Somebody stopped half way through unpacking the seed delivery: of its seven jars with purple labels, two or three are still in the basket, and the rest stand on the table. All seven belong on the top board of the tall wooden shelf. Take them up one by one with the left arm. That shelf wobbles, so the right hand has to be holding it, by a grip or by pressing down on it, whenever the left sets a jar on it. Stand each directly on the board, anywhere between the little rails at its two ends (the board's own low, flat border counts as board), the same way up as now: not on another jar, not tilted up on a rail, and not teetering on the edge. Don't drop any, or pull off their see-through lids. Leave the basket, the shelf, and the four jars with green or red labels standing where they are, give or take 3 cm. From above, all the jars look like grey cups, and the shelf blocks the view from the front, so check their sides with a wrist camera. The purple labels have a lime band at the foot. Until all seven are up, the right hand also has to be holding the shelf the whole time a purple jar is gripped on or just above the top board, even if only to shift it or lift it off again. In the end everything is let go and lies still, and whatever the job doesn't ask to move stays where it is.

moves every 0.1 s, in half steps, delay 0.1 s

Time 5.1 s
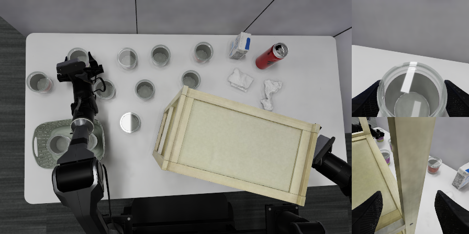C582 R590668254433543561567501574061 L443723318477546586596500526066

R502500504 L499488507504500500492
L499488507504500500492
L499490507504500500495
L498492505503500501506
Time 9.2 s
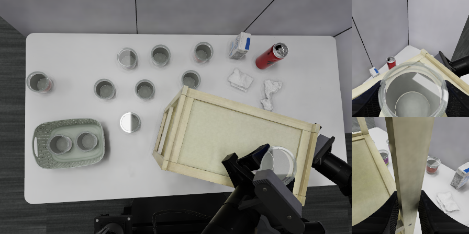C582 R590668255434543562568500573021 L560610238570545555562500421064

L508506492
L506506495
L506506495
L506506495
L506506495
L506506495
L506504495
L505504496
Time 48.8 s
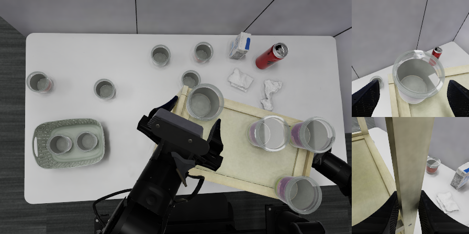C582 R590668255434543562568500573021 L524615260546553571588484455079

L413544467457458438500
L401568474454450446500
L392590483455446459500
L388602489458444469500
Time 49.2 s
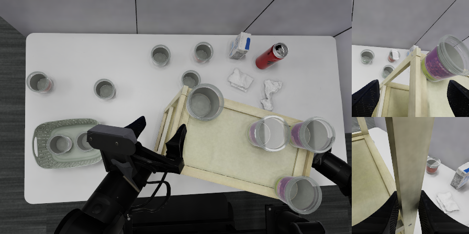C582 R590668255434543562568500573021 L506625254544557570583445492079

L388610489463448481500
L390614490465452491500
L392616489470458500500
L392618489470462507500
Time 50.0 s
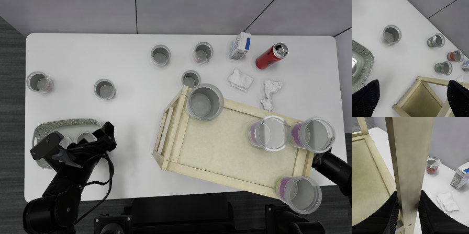C582 R590668255434543562568500573021 L471662251513580558573453549079

L385630483465476520500
L384630482463478521500
L385628479464482523500
L387628478465486524500
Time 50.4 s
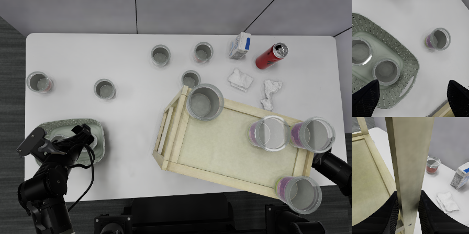C582 R590668255434543562568500573021 L453683248498591541569472567079

L394618477468490525500
L402608478471492524500
L426580481480496518500
L444560483484498514500
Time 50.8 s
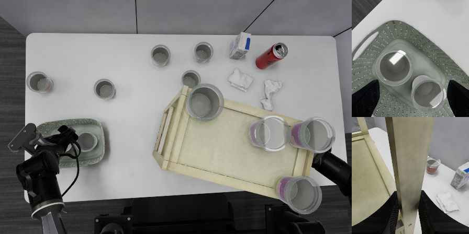C582 R590668255434543562568500573021 L436702245484596524567493574079

L469532490491500509500
L485516491495500504500
L495508494
L498506495
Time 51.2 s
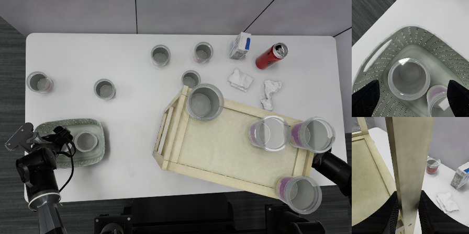C582 R590668255434543562568500573021 L431707244480596519567499574079

L499506494
L499506492
L499506492
L499506494
L499506494
L499506494
L499506494
L499506494
L499506494
L499504494
L498502496
hold
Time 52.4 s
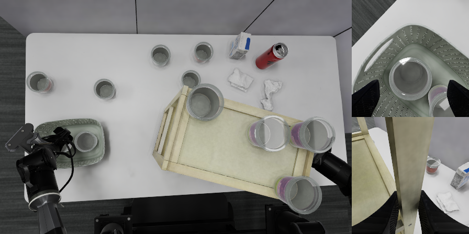C582 R590668255434543562568500573021 L431708243480596519567500574079

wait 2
L497518499500500500506
L497534499500500500506
L497550499
L497558497497500499500
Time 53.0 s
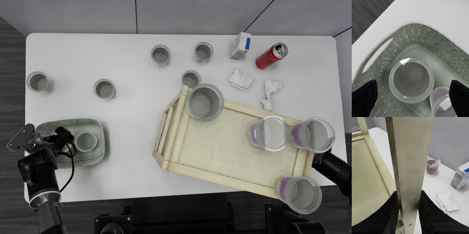C582 R590668255434543562568500573021 L431711243480596518568500574084

L497552499
L499544498
L499530498
L500520500
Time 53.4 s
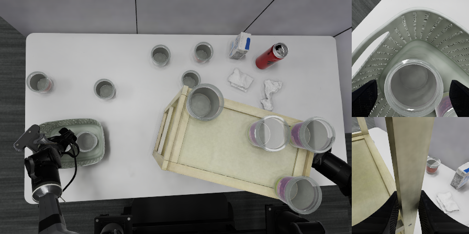C582 R590668255434543562568500573021 L431720242481597517568501574084

L500510500502500499470
L500504500502500499470
L500502500500500500484
L502502499500500500491
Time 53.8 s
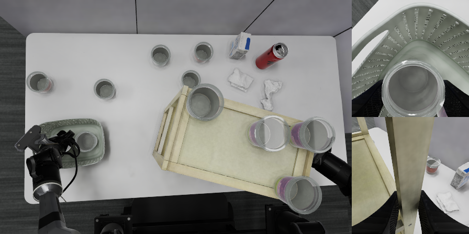C582 R590668255434543562568500573021 L430722242480596518567500574064

L502500499500500500491
L502500499500500500491
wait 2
L502478499
L503456501
L504422500496510506490
L505394502494522511490
L532392517490546517490
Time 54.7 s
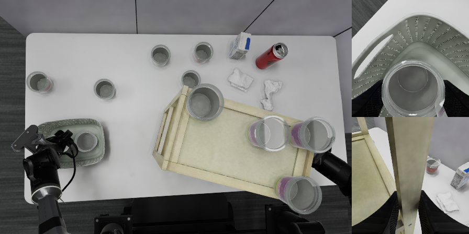C582 R590668255434543562568500573021 L430715242479596517568502573064

L558400531487568521490
L598414553496578515490
L623422565503578507490
L646438571509574496490
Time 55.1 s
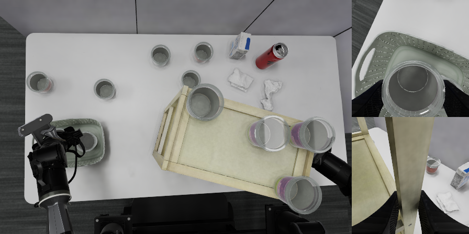C582 R590668255434543562568500573021 L440701248477595521589511545064

L658450570512568488490
L669476560510560483490
L672498552508552479490
L661530538502542479490
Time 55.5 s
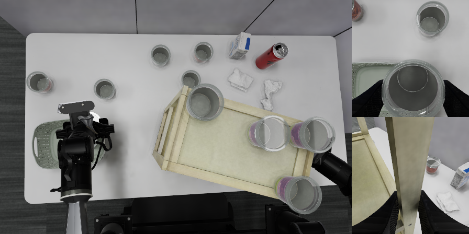C582 R590668255434543562568500573021 L464695260493594532599505509064

L649550530497532479490
L624566522496524486490
L602576513494520492490
L571578508494518501490
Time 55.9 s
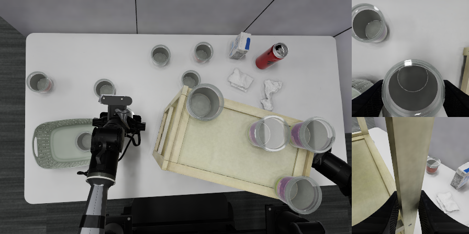C582 R590668255434543562568500573021 L486704264506595530599496490064

L547578503495516509490
L526568504498512510490
L513558505499508507490
L506542504
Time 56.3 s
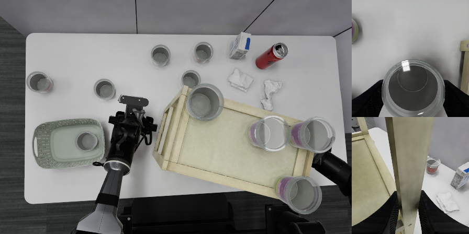C582 R590668255434543562568500573021 L493719264505597525598500482064

L505530502
L507514501502502499519
L507504501502502499519
L507500501502502499512
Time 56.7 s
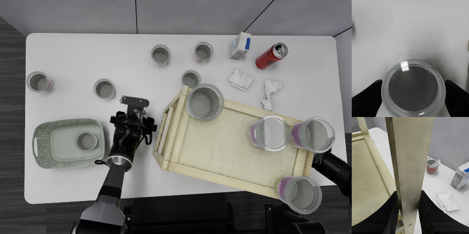C582 R590668255434543562568500573021 L493723264505597525598500482075

L506500499
L506500499
L506500499
L506498499
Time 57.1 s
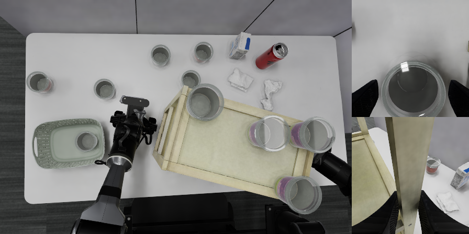C582 R590668255434543562568500573021 L493723265505597526598500481082

L506498499
L506498499
L506498499
L506498499
L506498499
L504500500
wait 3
L503500501510500498500
L501500502520500496500
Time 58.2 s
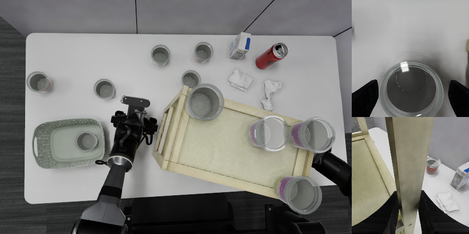C582 R590668255434543562568500573021 L494723264505596526598500481082

L501498502538500492500
L501492506554500489500
L500488511562500488500
L500486515566500486500
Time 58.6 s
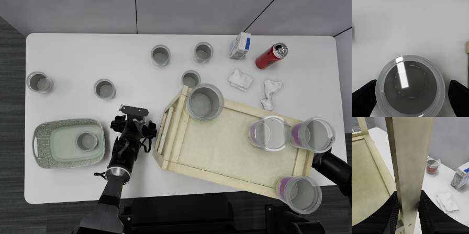C582 R590668255434543562568500573021 L494725263509589544598500481082

L500484515564500487500
L498480514564500487500
L497482512556500488500
L498486510550500489500
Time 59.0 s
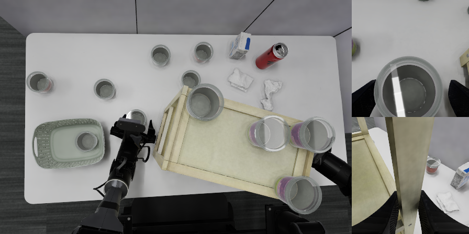C582 R590668255434543562568500573021 L495724265515568571598499480082

L497490508541498493500
L496490506532498494500
L494490505524498496500
L493492503518498496500
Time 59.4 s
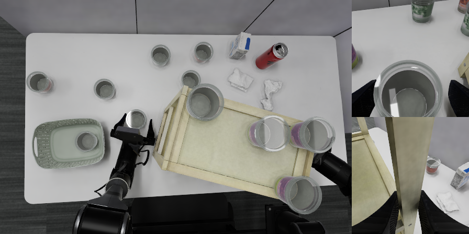C582 R590668255434543562568500573021 L495724266518551584598499479082

L495496502510498498472
L494498501504498500472
L494498501502498499485
L494498501500498500491
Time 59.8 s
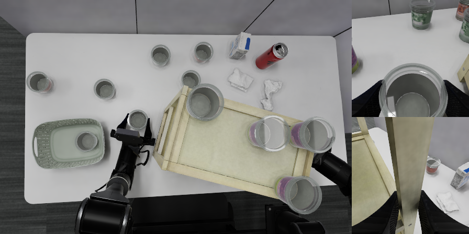C582 R590668255434543562568500573021 L495723266519546587598499479063

L494500501500498500491
L494500501500498500492
L494500501
L494500501
L494478501
L494456501503498501490
L491416500499498498490
L488386499496496495490
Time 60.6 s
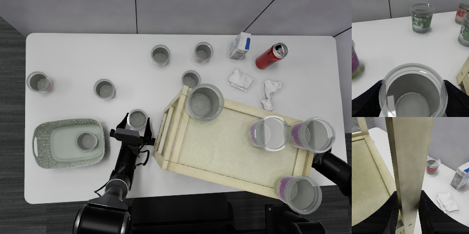C582 R590668255434543562568500573021 L495717266518545587598499480063

L478366495492494497490
L469354494492490497490
L466348487492490501490
L466346478493490503490
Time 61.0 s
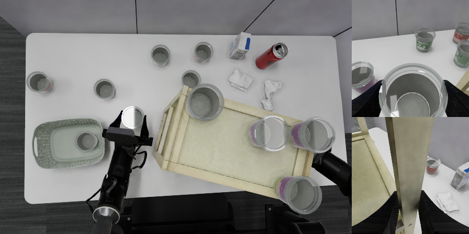C582 R590668255434543562568500573021 L491693266516547587599497484063

L470346467494490505490
L471346460495488504490
L478346455498490505490
L482346451502490504490
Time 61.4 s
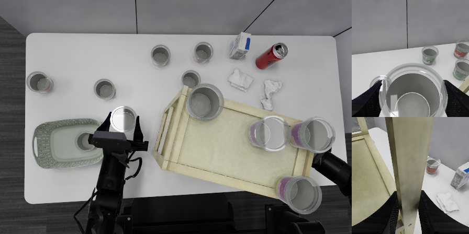C582 R590668255434543562568500573021 L487670262510549587599500488063

L492346447504494505490
L495346445507496506490
L509346448509502505490
L519346450512506503490
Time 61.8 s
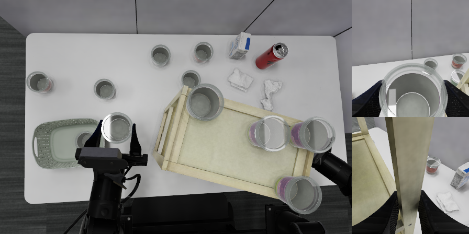C582 R590668255434543562568500573021 L487645255507547588599503490063

L542350453513512501490
L557356457514518498490
L584376462513522494490
L605400471509526491490
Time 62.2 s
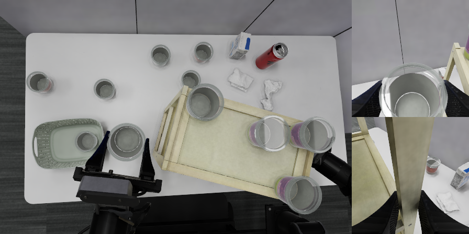C582 R590668255434543562568500573021 L496619247516538591598505481063

L627444472498524490490
L638476471489522490490
L631502470487514490490
L620514470488508492490
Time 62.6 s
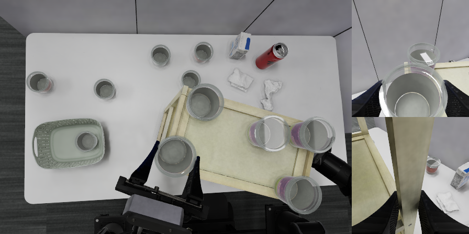C582 R590668255434543562568500573021 L519609242533537587593500464063

L588514476491502495490
L557506481496498495490
L525498491498496496490
L505494498501494497490
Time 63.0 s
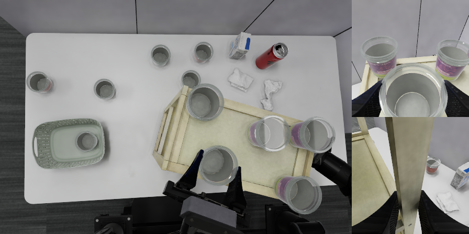C582 R590668255434543562568500573021 L535613238537541583592497461063

L496492502
L494492501
L494494501
L494494501
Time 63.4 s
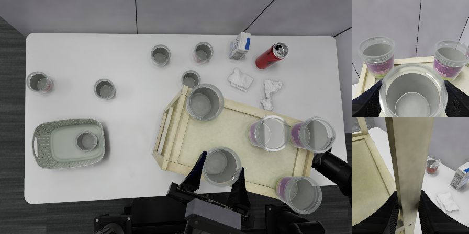C582 R590668255434543562568500573021 L536613238536540584592497462063

L495494502
L495494502
L495494502
L495494502
L495494502
L495496502
L496498500
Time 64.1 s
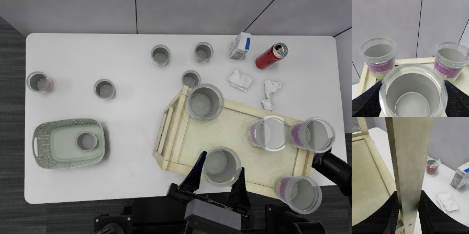C582 R590668255434543562568500573021 L536612238536540584593496462063

hold
hold
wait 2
L505500515500496500490
L509500531498492501490
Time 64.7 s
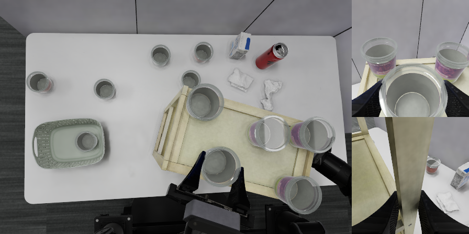C582 R590668255434543562568500573021 L535612238535540585593496463063

L512506547496488502490
L514512555496486502490
L511522550495488502490
L510528542493490503490
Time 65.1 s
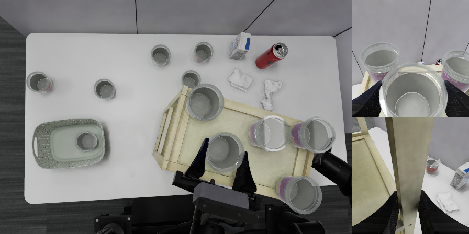C582 R590668255434543562568500573021 L537613245529541587595497470063

L508530527493494503490
L506528517495496502490
L503522507
L502520505496498500490
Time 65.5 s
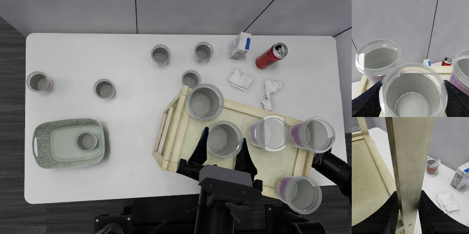C582 R590668255434543562568500573021 L538617250524544586597499474063

L503514503496500500517
L503508503498500501517
L503508503498500501510
L502508504
